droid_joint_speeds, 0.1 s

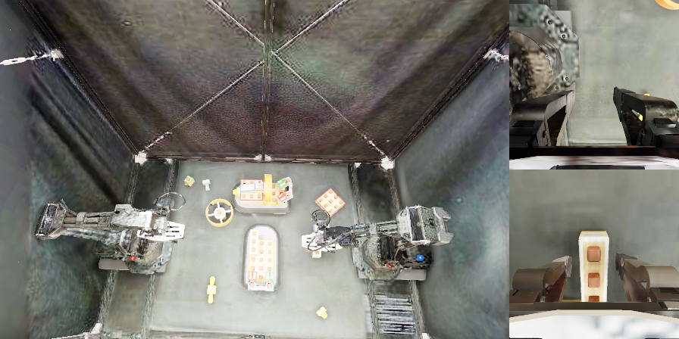R joints -5 -5 51 0 42 86, 16 -226 30, -1 0 -100, 1 100 0, 52. L joints 2 -44 43 -1 90 -89, -2 334 200, -1 0 -100, 0 -100 0, 44. Camera -219 19 1228, 44 2 -90, 3 -100 0

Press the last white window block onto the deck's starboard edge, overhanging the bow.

[0.01, -0.01, 0.02, 0.00, -0.03, -0.07, 0.08, 0.00, 0.00, 0.00, 0.00, 0.00, 0.00, 0.15]
